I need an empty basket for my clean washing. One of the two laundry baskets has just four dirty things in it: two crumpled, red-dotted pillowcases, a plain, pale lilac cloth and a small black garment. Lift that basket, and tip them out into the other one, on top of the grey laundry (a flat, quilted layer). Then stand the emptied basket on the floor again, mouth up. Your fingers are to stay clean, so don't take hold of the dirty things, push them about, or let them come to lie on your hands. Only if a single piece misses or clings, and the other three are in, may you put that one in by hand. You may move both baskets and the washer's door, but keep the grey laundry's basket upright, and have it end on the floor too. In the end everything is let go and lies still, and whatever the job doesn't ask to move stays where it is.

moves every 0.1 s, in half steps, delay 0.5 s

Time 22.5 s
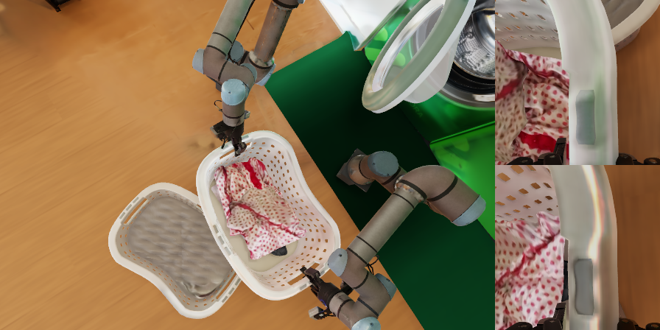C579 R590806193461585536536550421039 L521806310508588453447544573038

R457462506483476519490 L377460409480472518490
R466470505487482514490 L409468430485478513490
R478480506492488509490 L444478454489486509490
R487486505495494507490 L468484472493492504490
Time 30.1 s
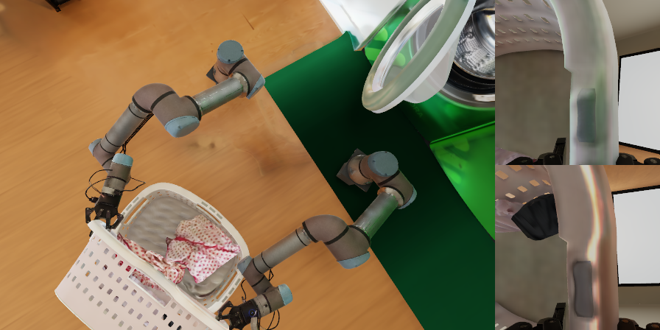C579 R504806143409478466538487408040 L397805225483477404403488520039

R516310528484502512490 L525306520483500514490
R509304520491502508490 L519302512491498508490
R526338526509502492490 L536336519510498494490
R543374535528502477490 L554372527529498479490
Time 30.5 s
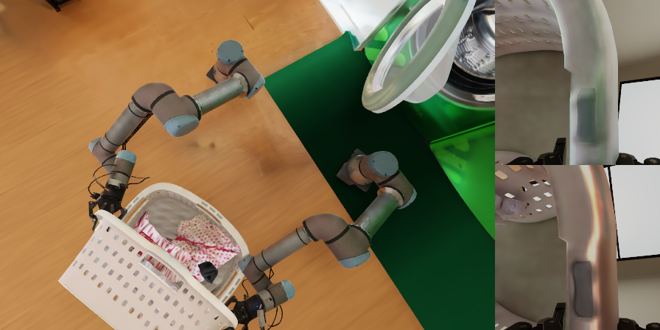C579 R509797150412465469540479411040 L402796232486463408404482522039

R564418544546502464490 L575416538546498464490
R578454552558500456490 L588452546559498458490
R590478562565500449490 L601476556565498452490
R599494568571500446490 L609490562569498447490
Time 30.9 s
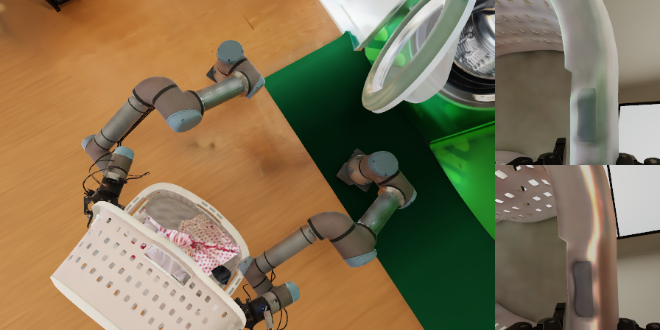C579 R512778153414457472541474413040 L404777235488455411405478524039

R624512584573502442490 L637508583572498445490
R646526599575502441490 L663524601575500441490
R671540615577504440490 L690538620577500440490
R688550625577504440490 L708548632577502440490
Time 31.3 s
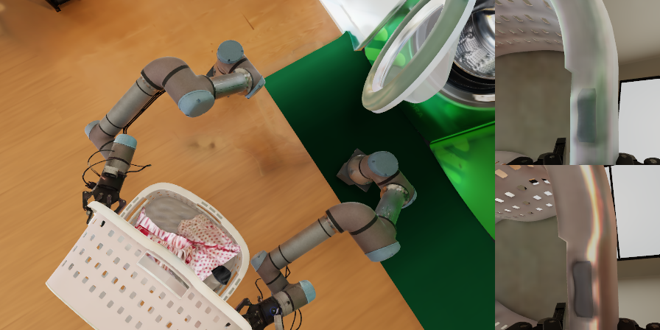C579 R518763157410473467538484409040 L410763239484472405403486521039

R698556634577504440490 L721554642577502440490
R704558637577504440490 L727556649577502440490
R706558641576504439490 L729556653577502440490
R707554642576504439490 L730554654574500440490
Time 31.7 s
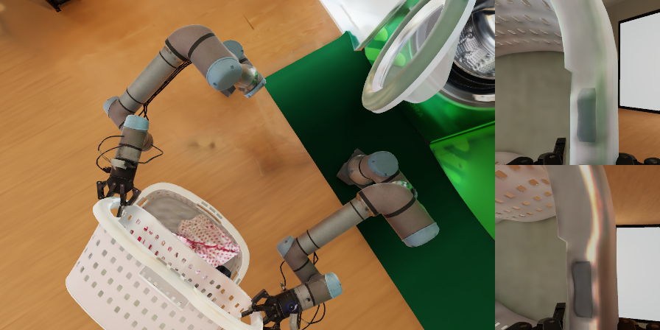C579 R531763165407506464536503407040 L424763247481506402402503519039

R708552644576506439490 L731552656574500440490
R708548644576506439490 L731548656574500440490
R705556643573506442490 L730554657570502442490
R704562644570504444490 L724558656567502444490
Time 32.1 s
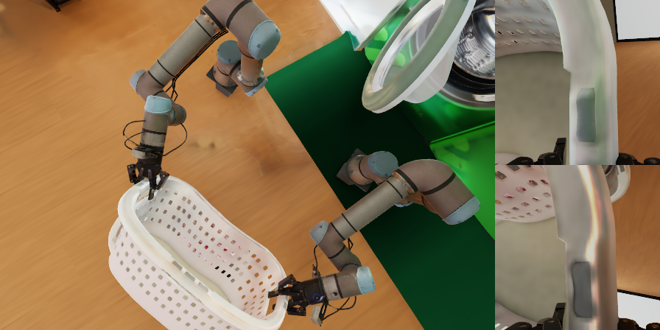C579 R554769179412539472539523411040 L448769263485541410406521525038

R698566643564504447490 L721566655563502446490
R696574639563504448490 L718574652562504447490
R686576634559504450490 L708576644556504450490
R678578627557504454490 L698576638554504453490
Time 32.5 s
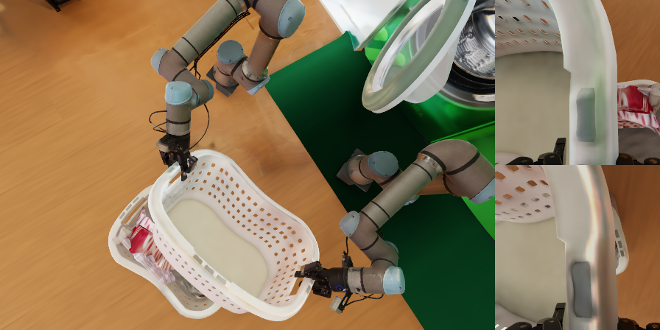C579 R579776196426567491546539420040 L475776281499569428413535535039

R644562604546504463490 L663562612545502461490
R615550584536504470490 L629548590533502470490
R574530557524502482490 L586530559522500478490
R543518535515502489490 L555516536513500486490
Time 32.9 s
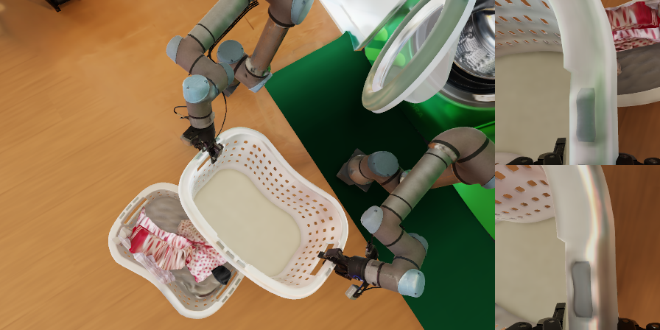C579 R603784212444582512555548432040 L500784300516585449423543547039

R523508519509502495490 L531506519505500493490
R510504510 L518500508
R506500506 L511498503
R502500503 L509496500
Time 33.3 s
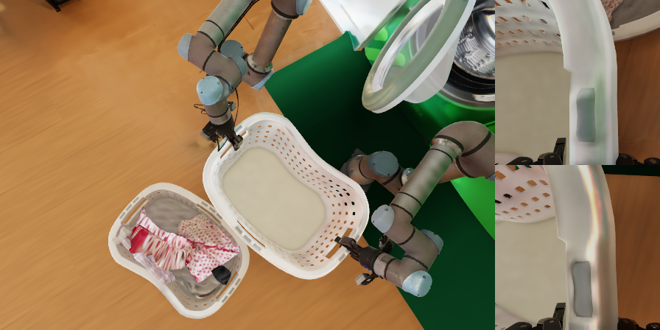C579 R622793224459586530563551441040 L520793314530589466431545557039

L506496499
L506496499
L506496499
L506496499
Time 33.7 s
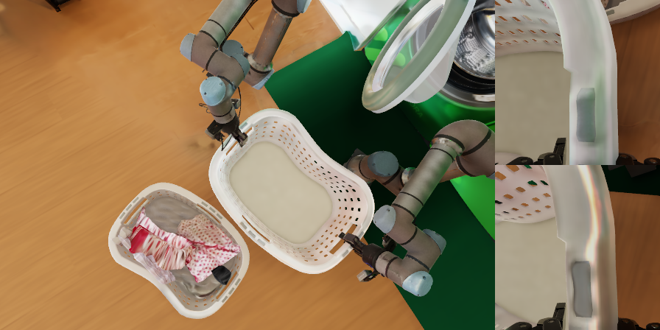C579 R626794227462586534564551443040 L525795317533589470433545559039

L503496498
L503496498
L503496498
L503496498
L503496498
L503496498
R499512503 L506510499
R500528504 L507526501
R506574506 L511570503
R509614508 L515612503
R513664511 L519660505
R516700512 L522696506
R517726513 L523722508
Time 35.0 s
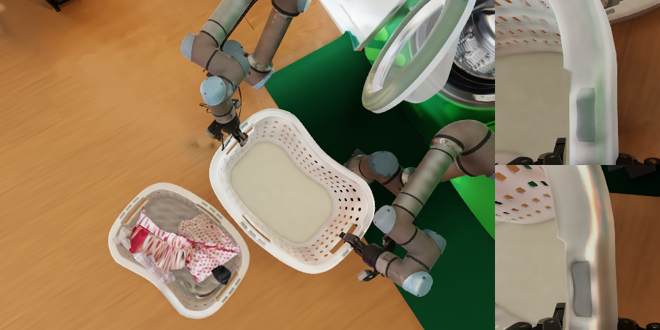C579 R626795228462586535564551443040 L525795317533589470433545559039

R518740515 L524736509
R518746515 L525744511
R519750517 L526746513
R519746517 L526742513
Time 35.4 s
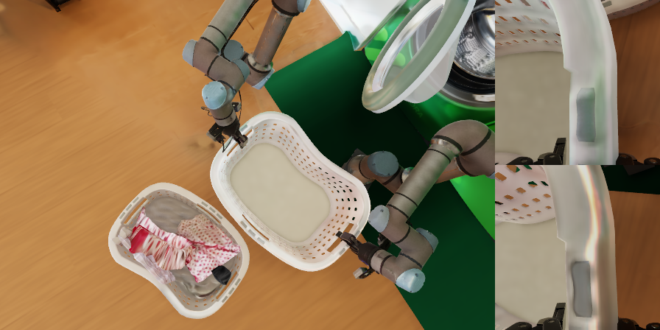C579 R627807228462586535564551443040 L526808318533589470433545559039

R520742519 L526738513
R518710515 L523706512
R515678514 L519674510
R510630510 L516626507
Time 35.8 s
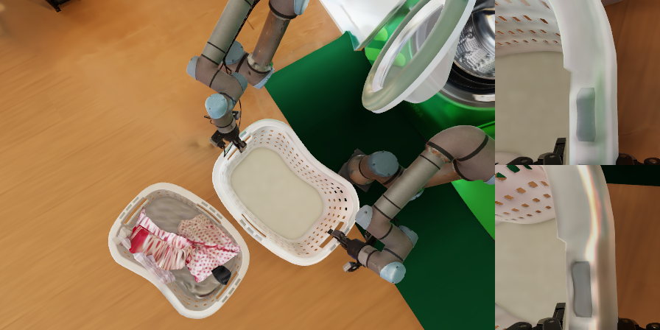C579 R629835229462586534564551443040 L528836318533589470433545559039

R507592508 L512588505
R504556507 L508552502
R503532505 L507528501
R502516503 L504512500
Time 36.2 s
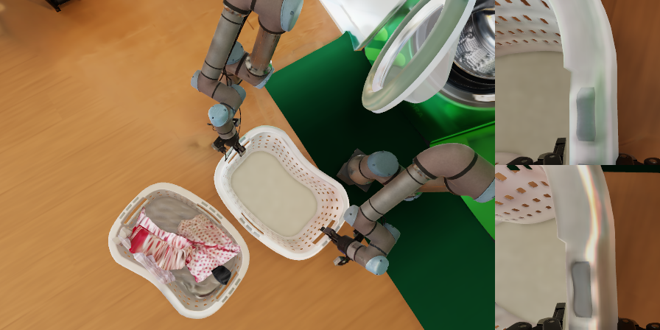C579 R631864230462586535564551443040 L530865320533589470433545559039

R501508502 L503504498
R501504502 L503500498
L503500498
L503498498
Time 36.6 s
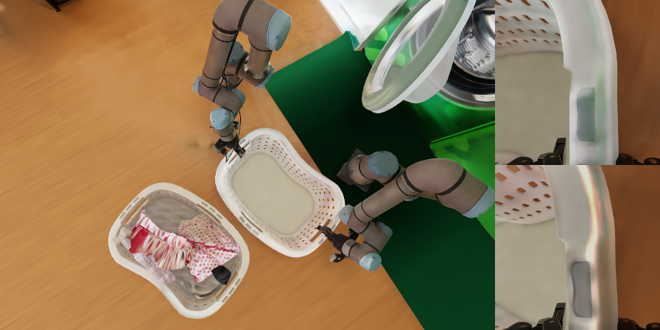C579 R632877231462586535564551443040 L531877321533589470433545559039

L503498498
L503498498
L503498498
L503498498
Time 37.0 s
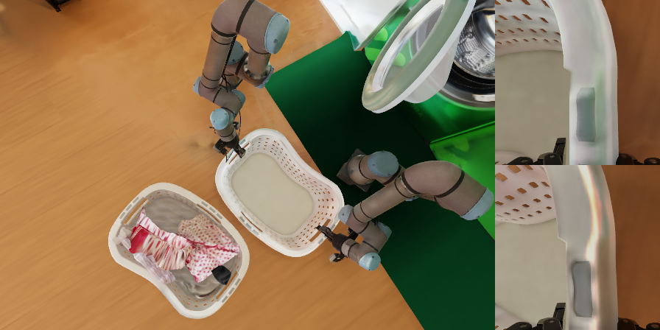C579 R632878231462586535564551443040 L531879321533589470433545559039

L503498498
L503498498
L503498498
R500500504500498500537 L503498498500500500537
R500500504500498500537 L503498498500500500537
R500500504500498500537 L503498498500500500537
R499500503500500500537 L503498498499500498537
R507486496500500500532 L498486501499500498537
R513474490500500500517 L493476504500500500522
R530436476 L479446516500500500507
R545404461 L468418525
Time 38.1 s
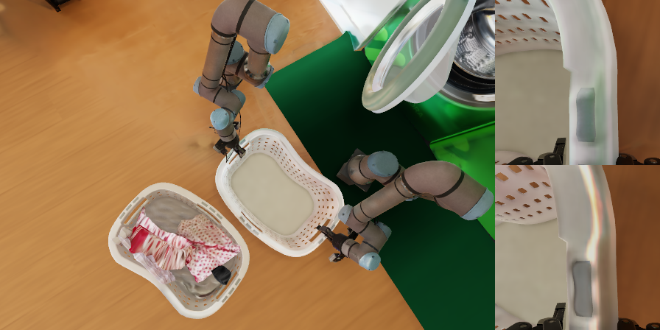C579 R632878231462586535564552443042 L532879321533589470433545559039

R553360444497500502500 L455384535
R559328434496500505500 L446356542
R525304435489502513500 L442336531495500507500
R491288439482502522500 L441326517489500513500
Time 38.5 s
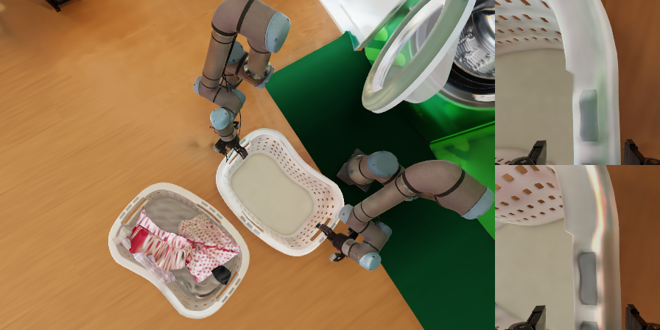C579 R632877231462586535564552443077 L532878321534589470434545559075

R449284446474502531500 L445326488483502523500
R420282451471502537500 L449328462478502531500
R401284455466504542500 L452332440475502537500
R388284458465504543500 L456334426472504539500
